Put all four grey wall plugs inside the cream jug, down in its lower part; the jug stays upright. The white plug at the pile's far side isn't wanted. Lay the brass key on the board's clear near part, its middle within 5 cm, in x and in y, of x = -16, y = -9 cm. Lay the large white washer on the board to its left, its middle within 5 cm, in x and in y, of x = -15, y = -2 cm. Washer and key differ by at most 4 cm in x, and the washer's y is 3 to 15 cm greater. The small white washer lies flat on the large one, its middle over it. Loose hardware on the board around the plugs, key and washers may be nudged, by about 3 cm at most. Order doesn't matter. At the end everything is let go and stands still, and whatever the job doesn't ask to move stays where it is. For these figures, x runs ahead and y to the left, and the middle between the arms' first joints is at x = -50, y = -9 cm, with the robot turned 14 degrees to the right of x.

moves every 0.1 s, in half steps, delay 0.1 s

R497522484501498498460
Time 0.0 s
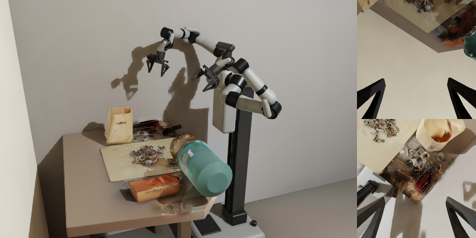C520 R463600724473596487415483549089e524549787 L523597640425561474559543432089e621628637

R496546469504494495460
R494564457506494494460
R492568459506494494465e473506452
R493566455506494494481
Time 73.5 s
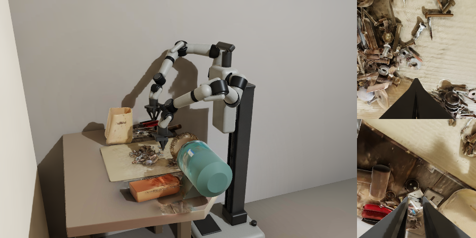C520 R461670709500600499434500425021e504567768 L478692646501600500591499542000e550598630

L492506505
L495510502
L497508501e488486509
L497504501e488484509
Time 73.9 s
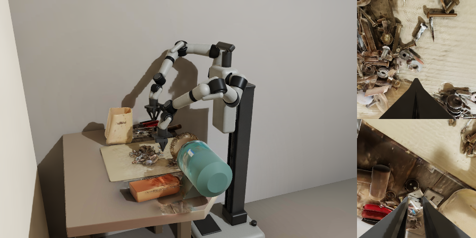C520 R461670709500600499434500425021e504567768 L477693646500600500591500541000e548597631

L497498497
L496496501
hold
hold
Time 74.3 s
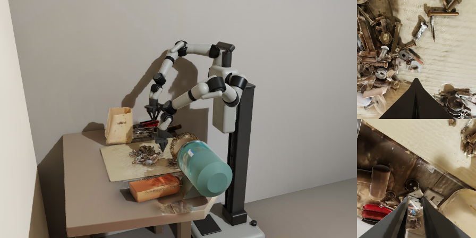C520 R461670709500600499434500425021e504567768 L477694646501600501591499542000e547595632

hold
L499514502
L499528502
L503534503
L503530499
L501522496e483494511
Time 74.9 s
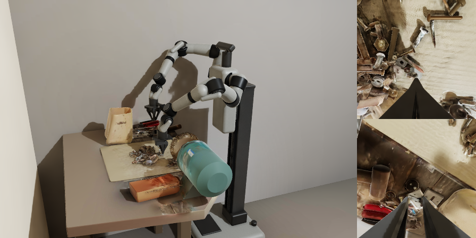C520 R461670709500600499434500425021e504567768 L477698647500600501591499541000e546597632

L499520496e483490511
L502512494
L504510495
L510508489
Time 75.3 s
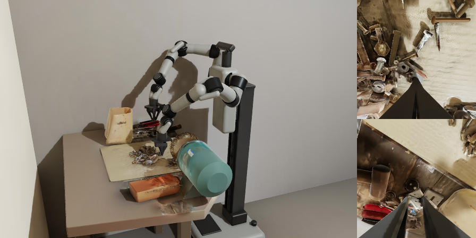C520 R461670709500600499434500425021e504567768 L476700647499600501591501540000e544596634

L514508486
L517510483
L521510482
L524510481
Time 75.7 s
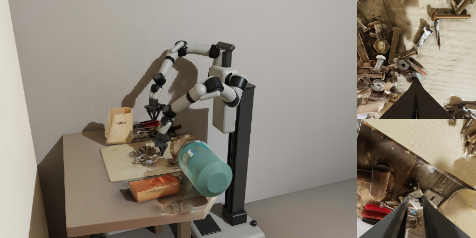C520 R461670709500600499434500425021e504567768 L477700646499600501591501540000e544596633

L523510483e503486497
L519510488e500488500
L513510492
L510492502
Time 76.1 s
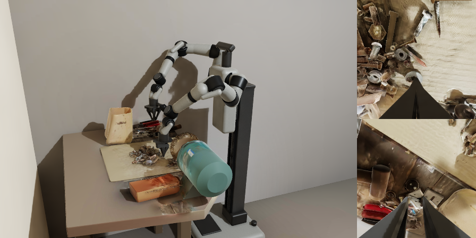C520 R461670709500600499434500425021e504567768 L478700643498600501591501541000e545594632

L508476501
L502468505501498498537
L492464505500498500537
L495480507501498498528
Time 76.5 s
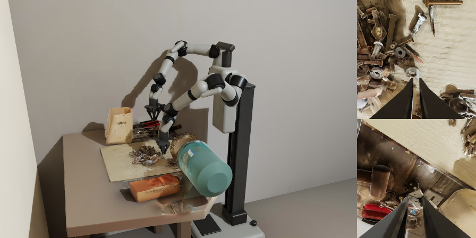C520 R461670709500600499434500425021e504567768 L478696644499600500591501540018e546592633

L502494505501500496508
L507502498
L505502498
L505502498
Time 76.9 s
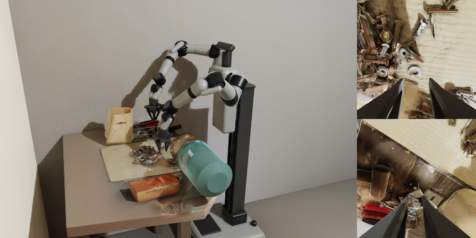C520 R461670709500600499434500425021e504567768 L478694645499600501592501540036e546590633

L505502498
hold
hold
hold
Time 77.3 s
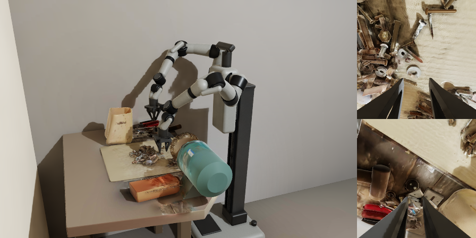C520 R461670709500600499434500425021e504567768 L478694645499600501592500540036e546590633

L499516496500504500500
L499530491500508500500
L501536492498508499500
L501530496
L497522501
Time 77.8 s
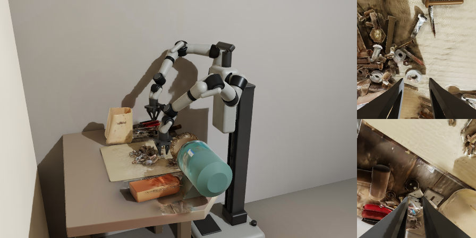C520 R461670709500600499434500425021e504567768 L478698644500600501593499537036e545593633

L496518499
L497512497
L497508497
L499508497499500502475
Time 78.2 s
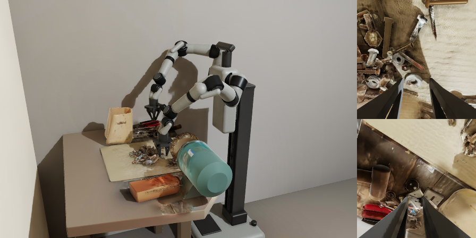C520 R461670709500600499434500425021e504567768 L478700645501600501593499537037e544594633

L499508497499500502475
L495506496499502504485
L493506495498502506490
L493506495499502504490
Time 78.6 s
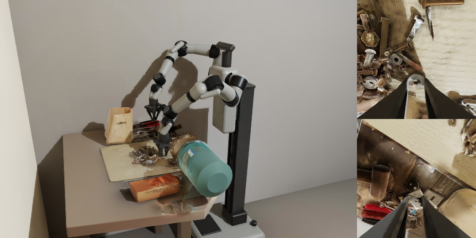C520 R461670709500600499434500425021e504567768 L479700645502600502593498537023e544594633

L500500500500500500490
L500500500500500500490
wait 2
L498486499
L498472499
L500456500497502503490
L500450500496502505490
L497466501
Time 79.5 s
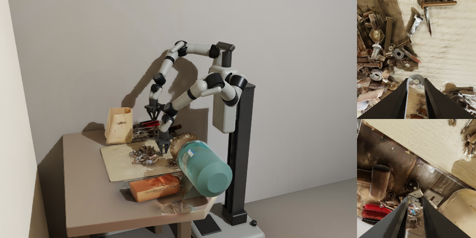C520 R461670709500600499434500425021e504567768 L479695645501600500593499537023e545591633

L495484502
L499496504
L501500504
L501500504
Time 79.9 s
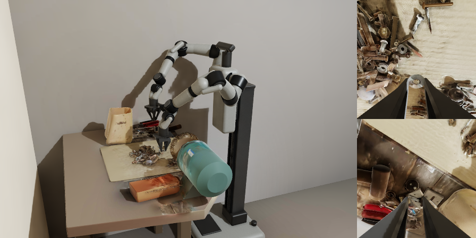C520 R461670709500600499434500425021e504567768 L478692644499600499593501536023e546588633

L501500504
L501500504
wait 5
L523498513
L546498525
L558496534
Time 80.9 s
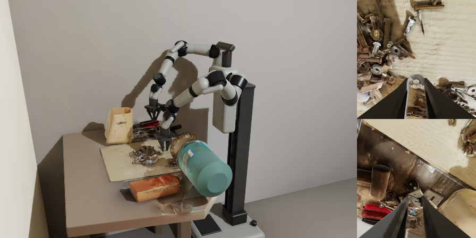C520 R461670709500600499434500425021e504567768 L482693647501600500593499536023e548588632

L553490530
L552490532
L554496532
L554500532
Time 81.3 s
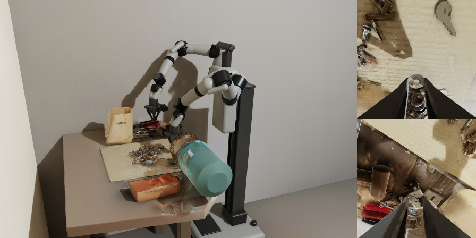C520 R461670709500600499434500425021e504567768 L495692654501600500593499536023e554587629

L549502529
L528520517
L509540505e483514505
L503540499e478508509
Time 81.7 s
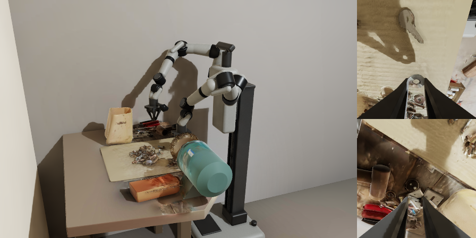C520 R461670709500600499434500425021e504567768 L504694659500600500593499536023e557588627

L499528496
L493512495
L494506494
L494502494499500502514
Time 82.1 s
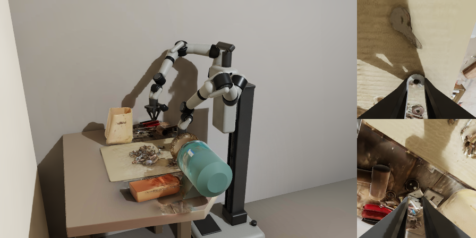C520 R461670709500600499434500425021e504567768 L505699660500600500593499536023e554590628

L494502494499500502510
L496502494499500502507
L494500494
L495500496
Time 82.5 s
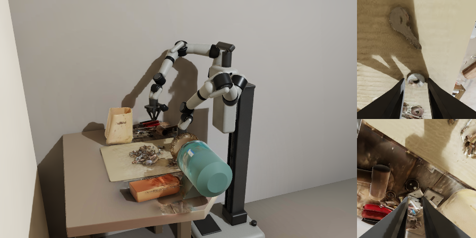C520 R461670709500600499434500425021e504567768 L505699660501600501593499536032e554590628

L497500497
L499480497
L499462497
L499448502
